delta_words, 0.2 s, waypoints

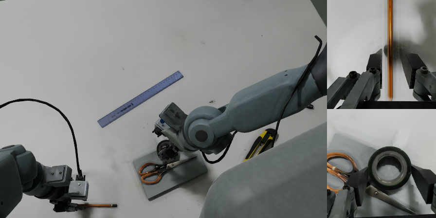R 11 1081 450, -27 94 22, 63 0 78, 57. L -219 1102 297, 34 94 0, -1 0 -100, 23. Camera 1124, 0 88 47, 100 0 0

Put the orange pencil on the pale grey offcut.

R down 6 near 3 tipaway 0 close 12 L down 6 tipaway 0 close 1
